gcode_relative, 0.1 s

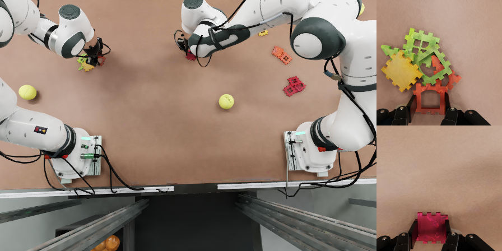R 431 -10 10, 0 0 -100, -29 -96 0, 44. L 414 446 12, 3 9 -100, 96 -29 0, 44. Camera -168 23 1052, 22 -1 -97, -3 -100 0

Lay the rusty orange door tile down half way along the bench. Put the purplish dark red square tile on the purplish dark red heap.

T1 G91 G1 X0.0 Y0.0 Z3.1 A0.0 B0.0 C0.0 S3.8
T2 G91 G1 X-0.1 Y0.0 Z4.1 A0.0 B0.0 C0.0 S3.7
